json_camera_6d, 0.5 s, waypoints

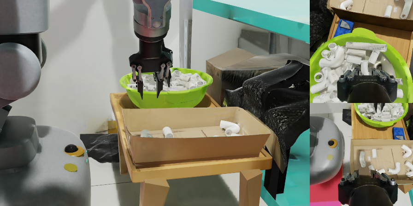R -13 -19 958, -2 73 68, 99 -8 12, 35. L 31 -58 1331, 18 97 18, -91 23 -34, 31. Camera 477, 0 -94 -33
{"right": {"position": [-0.013, -0.019, 0.958], "rotation": [-0.144, -0.680, 0.719, 0.989, -0.082, 0.121], "gripper": 0.035}, "left": {"position": [0.031, -0.058, 1.331], "rotation": [0.374, 0.105, -0.921, -0.910, 0.233, -0.343], "gripper": 0.031}}

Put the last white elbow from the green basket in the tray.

{"right": {"position": [-0.011, -0.022, 0.927], "rotation": [-0.139, -0.682, 0.718, 0.990, -0.080, 0.116], "gripper": 0.036}, "left": {"position": [0.032, -0.053, 1.332], "rotation": [0.375, 0.105, -0.921, -0.910, 0.233, -0.344], "gripper": 0.031}}
